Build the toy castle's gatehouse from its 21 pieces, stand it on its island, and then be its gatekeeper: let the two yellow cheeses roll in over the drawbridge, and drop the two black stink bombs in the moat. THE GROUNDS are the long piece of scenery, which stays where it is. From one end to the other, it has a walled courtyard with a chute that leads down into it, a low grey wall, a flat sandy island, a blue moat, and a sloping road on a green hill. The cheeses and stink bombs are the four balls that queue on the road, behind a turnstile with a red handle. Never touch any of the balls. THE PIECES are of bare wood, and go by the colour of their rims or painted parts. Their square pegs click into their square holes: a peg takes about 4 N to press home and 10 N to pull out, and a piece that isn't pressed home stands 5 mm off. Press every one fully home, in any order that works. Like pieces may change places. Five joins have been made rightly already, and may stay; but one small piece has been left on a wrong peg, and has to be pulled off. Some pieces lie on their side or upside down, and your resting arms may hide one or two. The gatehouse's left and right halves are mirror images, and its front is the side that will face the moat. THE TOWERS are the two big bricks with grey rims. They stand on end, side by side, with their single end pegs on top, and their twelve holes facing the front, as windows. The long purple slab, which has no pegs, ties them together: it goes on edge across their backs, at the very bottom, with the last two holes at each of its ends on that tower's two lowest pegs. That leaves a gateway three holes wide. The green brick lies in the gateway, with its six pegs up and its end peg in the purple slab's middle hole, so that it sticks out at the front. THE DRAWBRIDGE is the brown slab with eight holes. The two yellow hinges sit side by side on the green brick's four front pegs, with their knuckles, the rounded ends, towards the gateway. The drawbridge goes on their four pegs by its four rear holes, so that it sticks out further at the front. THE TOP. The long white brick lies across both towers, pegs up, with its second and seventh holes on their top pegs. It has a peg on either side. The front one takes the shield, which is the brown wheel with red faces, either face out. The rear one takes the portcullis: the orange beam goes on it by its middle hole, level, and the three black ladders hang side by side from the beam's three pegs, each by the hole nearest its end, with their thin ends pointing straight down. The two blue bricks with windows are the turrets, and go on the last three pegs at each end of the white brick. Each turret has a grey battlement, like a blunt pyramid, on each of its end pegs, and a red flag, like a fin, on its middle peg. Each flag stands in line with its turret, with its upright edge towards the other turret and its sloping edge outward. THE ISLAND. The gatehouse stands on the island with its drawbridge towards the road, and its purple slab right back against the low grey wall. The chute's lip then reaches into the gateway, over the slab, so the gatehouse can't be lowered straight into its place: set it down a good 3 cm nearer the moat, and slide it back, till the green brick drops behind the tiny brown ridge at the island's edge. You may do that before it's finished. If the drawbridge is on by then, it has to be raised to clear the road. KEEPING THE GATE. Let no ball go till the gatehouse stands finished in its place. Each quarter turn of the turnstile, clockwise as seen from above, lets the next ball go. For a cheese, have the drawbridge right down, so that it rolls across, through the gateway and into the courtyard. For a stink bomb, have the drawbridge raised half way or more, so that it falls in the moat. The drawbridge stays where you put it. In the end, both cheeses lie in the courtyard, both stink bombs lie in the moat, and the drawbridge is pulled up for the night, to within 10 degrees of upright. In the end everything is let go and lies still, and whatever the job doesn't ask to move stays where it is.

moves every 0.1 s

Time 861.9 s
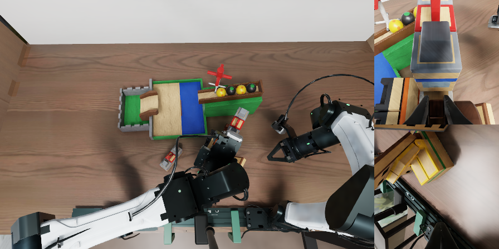C570 R563670288439577480572564527000 L524644293540557571587500451013

R523508507510486476500 L501482502503499496490
R523507509510487476500 L501475503504498495490
R523504511510488475500 L501468505505497493490
R524501513510490475500 L501461506506497492490
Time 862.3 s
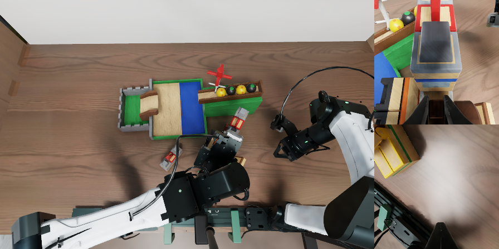C570 R569673292462591483580542544000 L524644293539558571587501452013

R524498515510492475500 L501456508507496490490
R524496517511493475500 L502451508508496489490
R521494517511495477500 L502448509509496488490
R519492517510497478500 L503446509509496487490
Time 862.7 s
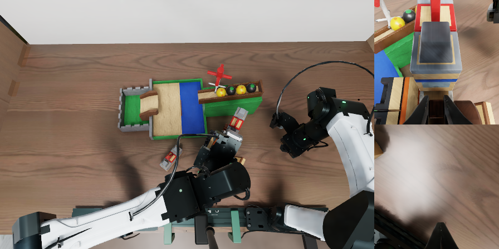C570 R575672296484598491582518555000 L523644293538559571588501452013

R515491514509498482500 L503443509509496487490
R513491513508499485500 L503441509509496487490
R509493509506501490500 L503439509510497486490
R505494507504501493500 L504437509510497485490
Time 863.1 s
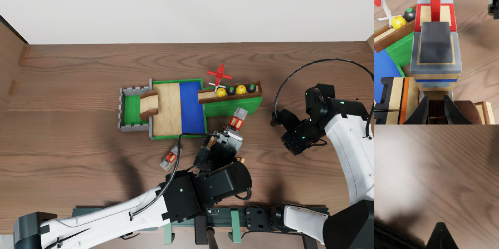C570 R579671299497600496581505558000 L523644293537560571588502452013

R502495505503502496500 L504435509510497485490
R500495505504502497500 L505433509510497485490
R500496504503502498500 L506431509511497484490
R499496504503501498500 L507429509511497483490
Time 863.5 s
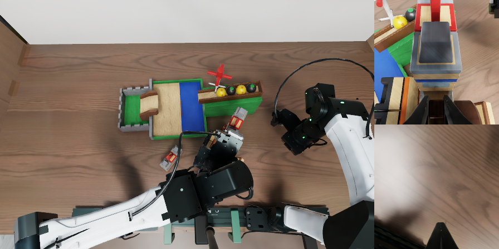C570 R579670299498600496581504558000 L523643293536561570588503452013

R499497504503501498500 L506429509511497483490
R499497504503501498500 L504430509511497483490
R499497504503501498500 L504432509511497484490
R499497504503501498500 L503433509511497484490
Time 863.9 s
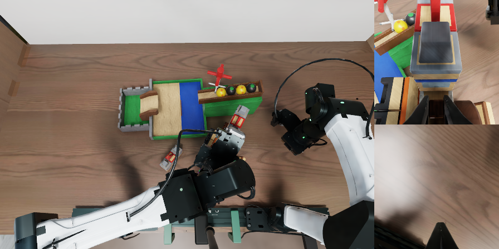C570 R579670299498600496581504558000 L523640293536561570588503452013

R499497504503501498500 L504434509511497484490
R499497504503501498500 L504436509511497484490
R499497504503502499500 L503437508511497484490
R499497503503502499500 L503438508511497484490
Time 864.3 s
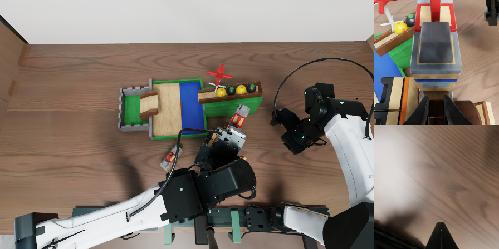C570 R579670300499600497582502558000 L523640293536561570588503452013

R499498502 L503438509510497484490
R500498502 L502438509510497484490
R500499501 L503438508511497484490
L504438508511497484490
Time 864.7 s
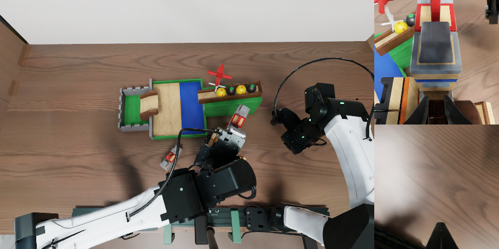C570 R579670300500600498582501557000 L523640293536561570588503452013

L503438508511497484490
L503438509511497484490
L503438509511497484490
L503438509511497484490
L503438509511497484490
L503438508511497484490
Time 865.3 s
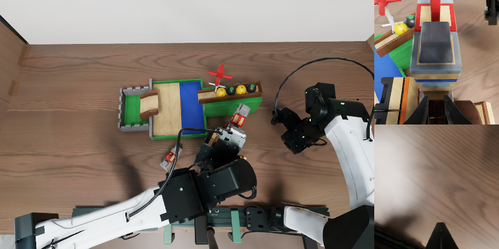C570 R579669300500600499582501557000 L524638293537560571588502452013

L502441508510497484490
L500450506508497487490
L498460503506498490490
L498464502506499491490
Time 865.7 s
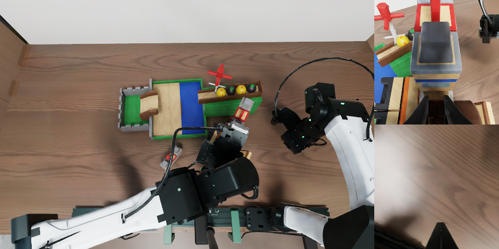C570 R579669300500600499582501557000 L525633295538556574589500454013

L498464502505499490490
L498465502505499491490
L498465502505499490490
L498464502505499490490
L498465502505499491490
L498465502505499490490
L498464502505499490490
L498465502505499491490
L498465502505499491490
L490463500505499491490
L482461498505498491490
L469458496505497492490
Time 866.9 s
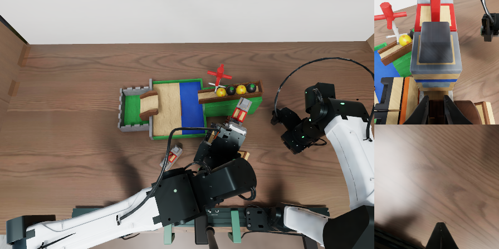C570 R579669300500600499582501557000 L522632294538556573589501454013

L460458495505497492490
L454458497505495493490
L453462499505494494490
L467470501505495495490
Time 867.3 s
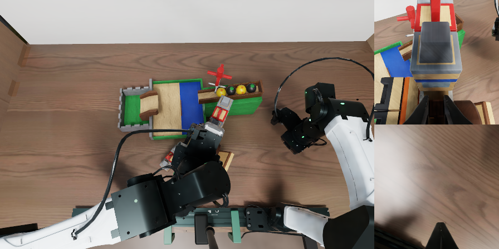C570 R579669300500600499582501557000 L509625292536555575590501456013

L469469503505495495490
L466466503504495494490
L471468502504496494490
L470458503505495493490
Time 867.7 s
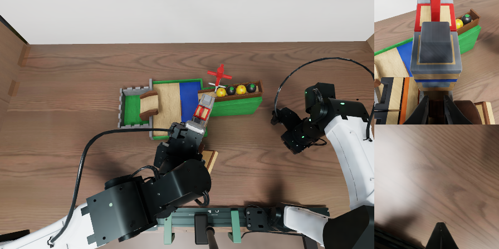C570 R579669300500600499582501557000 L499623292531557576592504460013

L470451504506495491490
L464446504506493491490
L462444505506492492490
L465443506506492493490
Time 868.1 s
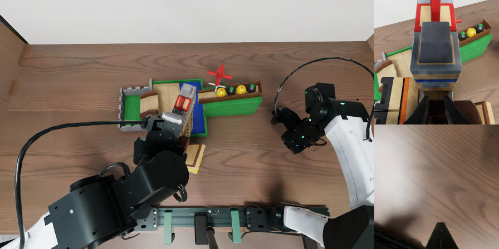C570 R579669300500600499582501557000 L488613293525556579595502468013

L468443508506492493490
L472445510506492493490
L476447512505492494490
L480451516504492495490
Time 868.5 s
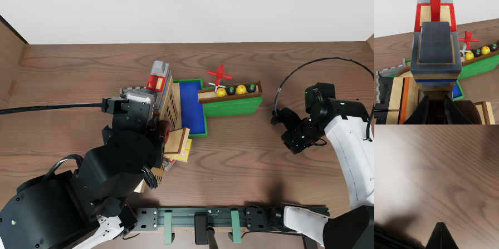C570 R579669300500600499582501557000 L478598297517553583598500479013

L483452519504492496490
L488456526504492496490
L492459530504492496490
L497468535503493496490
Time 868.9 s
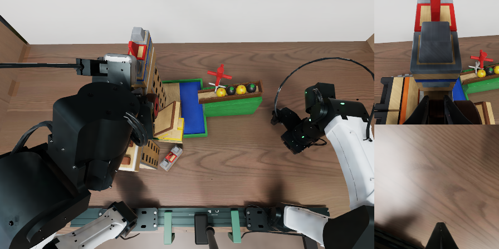C570 R579669300500600499582501557000 L474587307507553585600500492013

L500475538503495497490
L501482525503498497490
L503486525503499497490
L504486529503499496490
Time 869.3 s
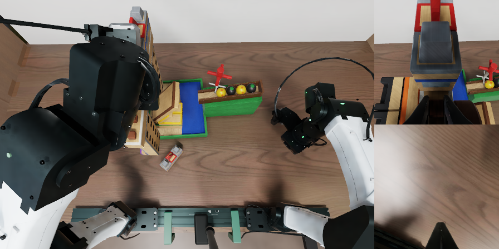C570 R579669300500600499582501557000 L474587318501555583600501498013

L503484524504499496490
L504489528504499496490
L505492530504499496490
L503488523505499496490
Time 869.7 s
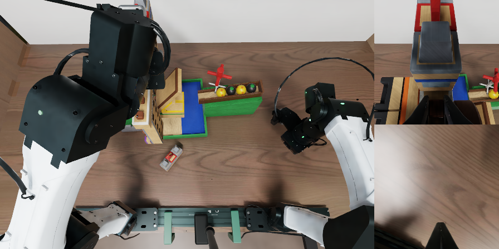C570 R579669300500600499582501557000 L475589328497557582600501502013

L504492525505499497490
L505495526504500497490
L503491521505500496490
L504496523504500497490
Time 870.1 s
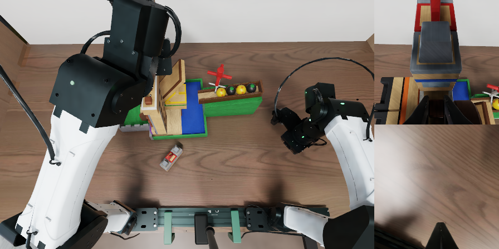C570 R579669300500600499582501557000 L477594337495559581600502505013

L506500524504500497490
L504494519505501496490
L505503521503501497490
L505511522501501498490
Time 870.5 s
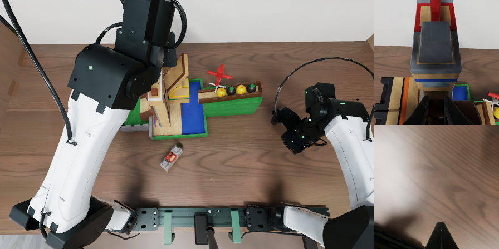C570 R579669300500600499582501557000 L479597344495558581600501506013

L505508518
L506517518500501499490
L507523516498501499490
L505526512
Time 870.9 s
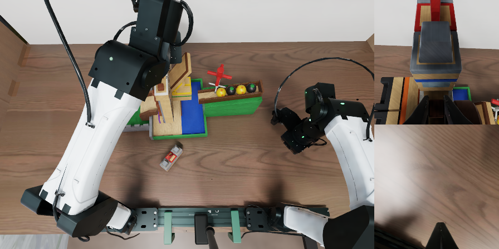C570 R579669300500600499582501557000 L481605351493560580600502506013

L502529507
L500531500
L497524494502501498490
L495503491505501496490
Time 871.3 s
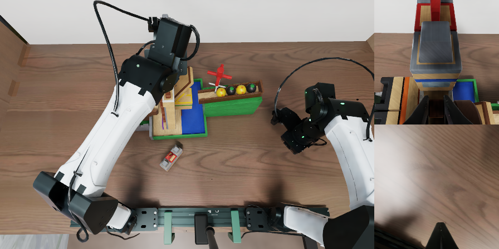C570 R579669300500600499582501557000 L483625354492565575600506506013

L494488490508501495490
L494479491510501494490
L494479491510501495490
L494484491508501496490
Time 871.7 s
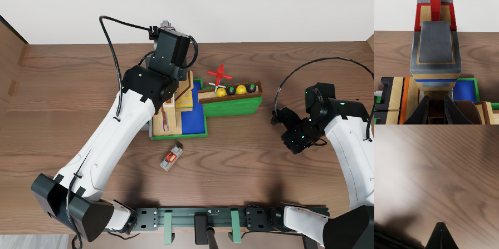C570 R579669300500600499582501557000 L482629353493564577600505506013

L494486492507501496490
L495485493506501496490
L495482494507501496490
L496479494508501496490
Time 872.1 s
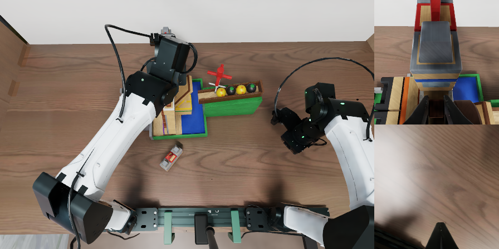C570 R579669300500600499582501557000 L482634353492564576600505506013

L496479495508501496490
L496478494507501496490
L496475494507501496490
L496472495508501496490
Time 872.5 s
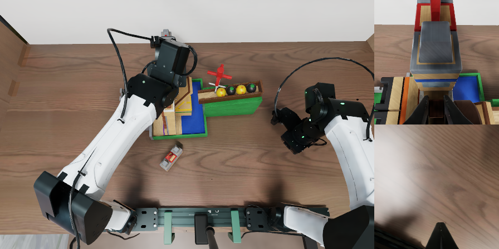C570 R579669300500600499582501557000 L482635353492565576600505506013

L496471495508501495490
L496471495508501496490
L496472494508501496490
L496472494508501496490
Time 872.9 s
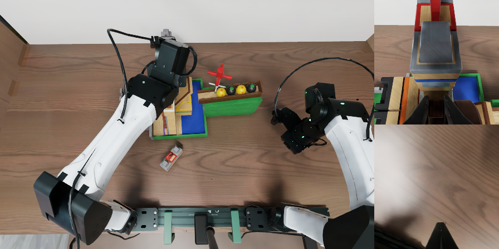C570 R579669300500600499582501557000 L482635353492564576600505506013

L496472495508501496490
L496471495508501496490
L496471495508501496490
R494502504502498501500 L496471495508501496490
R489503509504497503500 L496471495508501496490
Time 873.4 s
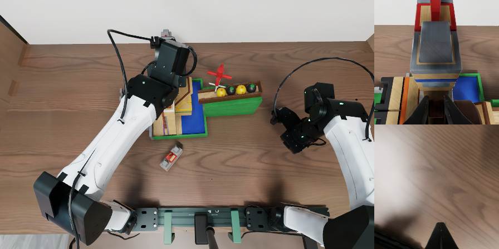C570 R579670301500600501582500558000 L482635353492564576600505506013

R479505515507495506540 L496471495507501496490
R471505518510493509540 L496471495507501496490
R461505519511491512540 L496471495508501496490
R457503518512491513521 L496471495508501496490
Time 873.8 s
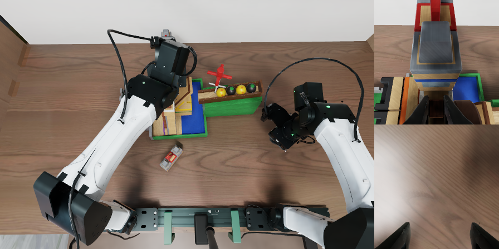C570 R571672308494599513576496565054 L482635353492564576600505506013

R463502513509493512510 L496471495507501496490
R462501510508492513500 L496471495507501496490
R459500511509491514500 L496471495508501496490
R463499509507492513500 L496471495508501496490
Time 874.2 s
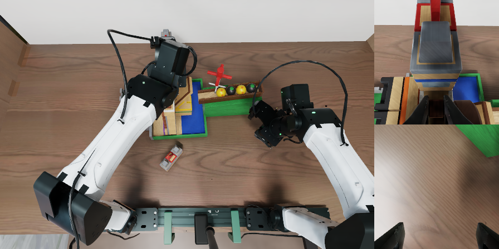C570 R559673314482596524569495572059 L482635353492564576600505506013

R461497506506491514500 L496471495507501496490
R457496506508490515500 L496471495507501496490
R462496503506491513500 L496471495508501496490
R461495499505491514500 L496471495508501496490
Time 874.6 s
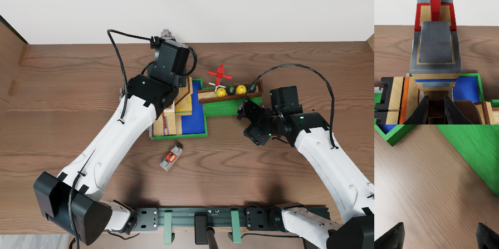C570 R548673316469590530561494579059 L482635353492564576600505506013

R458494500507489515500 L496471495507501496490
R463494498505491513500 L496471495507501496490
R462493494504489514500 L496471495508501496490
R458491494505488515500 L496471495508501496490
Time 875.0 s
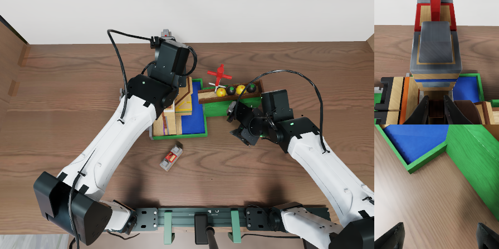C570 R536671317456583534552493585059 L482635353492564576600505506013

R464491493504490513500 L496471495507501496490
R463490489503489514500 L496471495507501496490
R461489487504487515500 L496471495508501496490
R467490488503489513500 L496471495508501496490
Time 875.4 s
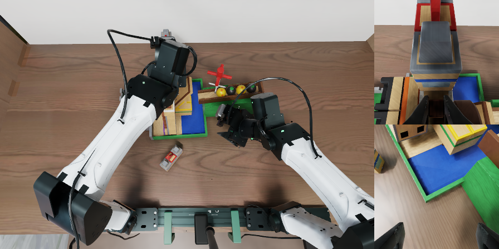C570 R525669316442574534542491590059 L482635353492564576600505506013

R469490485502489512500 L496471495507501496490
R471490485502489511500 L496471495507501496490
R472490485502489511500 L496471495508501496490
R480493488500492509500 L496471495508501496490
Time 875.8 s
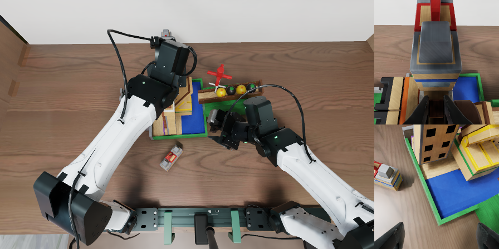C570 R516666313432567531533489594059 L482635353492564576600505506013

R484493488499493508500 L496471495507501496490
R485493489499493507500 L496471495507501496490
R485492489500493507500 L496471495508501496490
R486493490500494506500 L496471495508501496490
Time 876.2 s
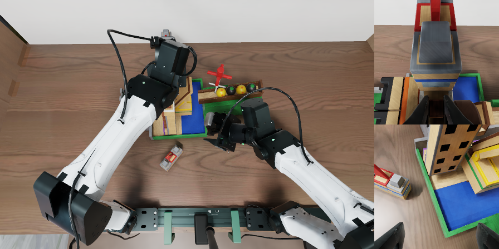C570 R512665310428563528528489595059 L482635353492564576600505506013

R488495491499495506500 L496471495507501496490
R489495491499495506500 L496471495507501496490
R490495491499495505500 L496471495508501496490
R490494491499495505500 L496471495508501496490
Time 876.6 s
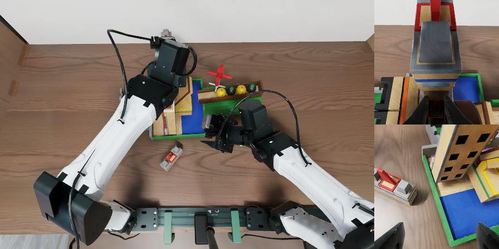C570 R510664309424560526524489596059 L482635353492564576600505506013

R492494493499496505500 L496471495507501496490
R494495494499497504500 L496471495507501496490
R496497495498498503500 L496471495508501496490
R496497496498498503500 L496471495508501496490
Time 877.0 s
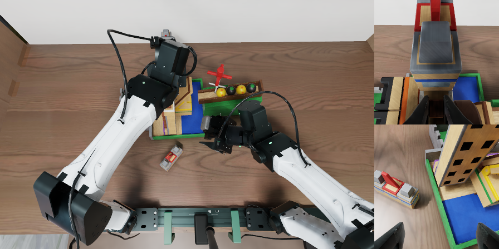C570 R509664308423559525523489597059 L482635353492564576600505506013

R497497496498498503500 L496471495507501496490
R497497496499498503500 L496471495507501496490
R497497497499499502500 L496471495508501496490
R497497497 L496471495508501496490
